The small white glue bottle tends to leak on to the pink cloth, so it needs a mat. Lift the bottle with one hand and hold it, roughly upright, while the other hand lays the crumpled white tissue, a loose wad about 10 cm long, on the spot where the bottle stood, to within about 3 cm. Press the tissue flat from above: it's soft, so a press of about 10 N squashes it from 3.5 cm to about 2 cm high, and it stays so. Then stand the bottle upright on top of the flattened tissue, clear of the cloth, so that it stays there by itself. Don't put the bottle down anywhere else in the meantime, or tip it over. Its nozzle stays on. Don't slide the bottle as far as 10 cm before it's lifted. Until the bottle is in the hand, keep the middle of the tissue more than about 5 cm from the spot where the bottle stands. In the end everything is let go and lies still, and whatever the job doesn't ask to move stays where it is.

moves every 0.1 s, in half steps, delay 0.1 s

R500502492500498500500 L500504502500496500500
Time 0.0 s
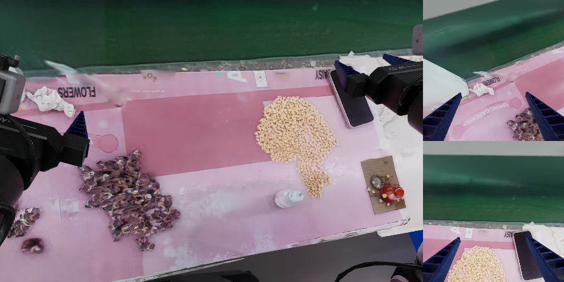C571 R600628326481559578597500523104e618623222 L469630295517560578597502477103e457601178

R499506482500496500500 L498508504500492500500
R501514456500488498500e557490451 L502518508500482498500
R500522434498482498500e581482425 L499526512500474498500
R501534406496476498500 L503536518498464496500
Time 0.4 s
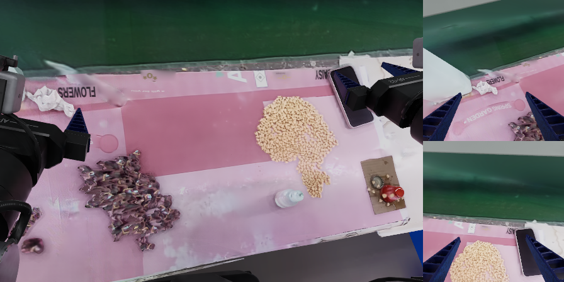C571 R599630319477559577596500529104e624621214 L468633296508560580599503488103e462606179

R498536390498470498500 L501546522498454496500
R505542382496472498500 L508548527500452496500
R505542380496472498500e548420365 L506552526498450496500
R505542380496472498500e543404374 L504556526498450494500e579534553
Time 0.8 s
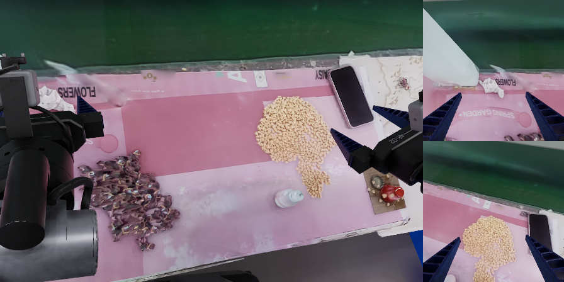C571 R598637297460560569586500551104e635612190 L465643300479561577597502524103e482618186

R507542378494472496500 L505558524498450494500e561522554
R503542378494472496500 L505556522498454498500
R503544380496472498500 L507552524498456496500
R490558399494470498500 L505540518496470498500e499508554
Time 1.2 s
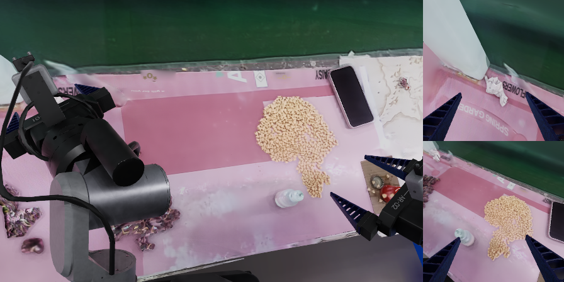C571 R597645272446562557572498569104e642592169 L464654305453562564581500559103e497624198

R475570414492466498500 L505526514498482500500e488504537
R464554462496472500500e546494533 L500514506500488500500
R468542500496484500500e549514551 L502510504498492500500
R479520509500492500500 L500506502e481500513
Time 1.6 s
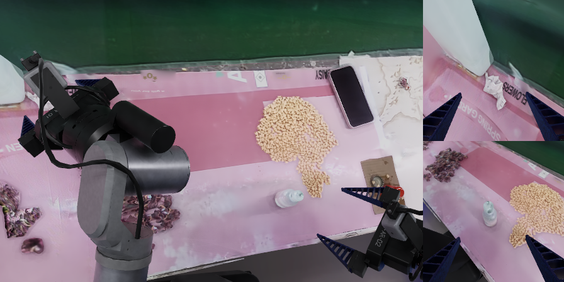C571 R592657259437564543556500583104e648584168 L464659307446563556571500570103e496625205

R494506502 Le478500507
hold
hold
hold
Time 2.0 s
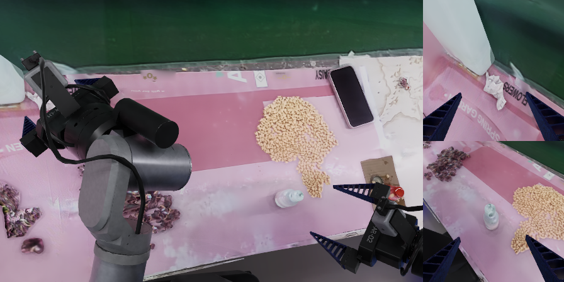C571 R590658260435564542554500584104e651587172 L464659307445563555570500571103e494625207

R492514504500500500489 L496516506500498500494
R481528509500500500489 L489532511500496500494
R467538518500500500477e506532534 L481548515500494500485e465498520
R459546522500500502482e508538543 L477558519500494500488e454496527
R457542522500498502481 L477558519498496504484
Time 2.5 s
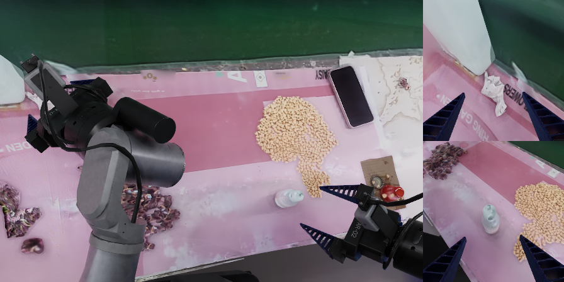C571 R586665262436564542554499584082e650592175 L461667310443563553568499574090e491624209

R461538522500500500488 L481554517498496502489
R471524518500500500490e500524530 L485538511498496500489e469494524
R481514511498500502495e516508529 L488522505500498500494e459492520
R492508506500498500460 L494510506500502502460
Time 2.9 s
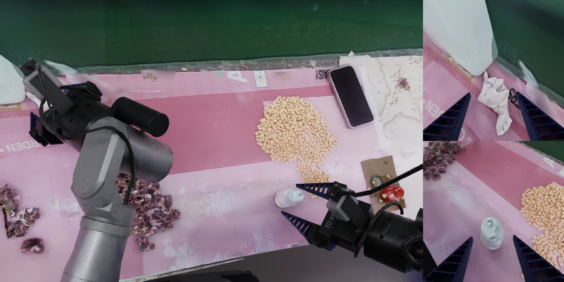C571 R579671266436564542554500584064e649599181 L458676313441563551565499576074e486624214

R496504502500500500460 L498508502498500500460
R498502502500500500473 L500502502500500500463e483496509
R498500502500500500488e508498508 L498500502500500500478e484496505
R498500502500500500488e510496507 L498500502500500502483
